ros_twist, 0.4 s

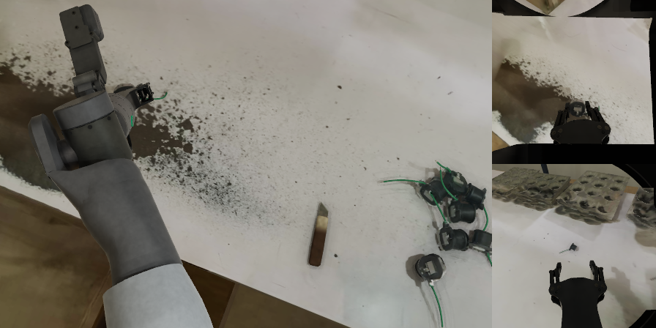R 465 -430 178, 73 33 -60, 39 -92 -3, 72. L 374 792 67, 52 27 -81, 57 -82 9, 40. Camera 113 508 758, 29 11 -95, 30 -95 -1

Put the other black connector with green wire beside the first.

right_twist: {linear: {x: 0.000, y: 0.000, z: 0.000}, angular: {x: 0.00, y: 0.00, z: 0.00}}
right_gripper: {position: 0.072}
left_twist: {linear: {x: 0.002, y: -0.002, z: 0.001}, angular: {x: 0.00, y: 0.01, z: 0.00}}
left_gripper: {position: 0.022}
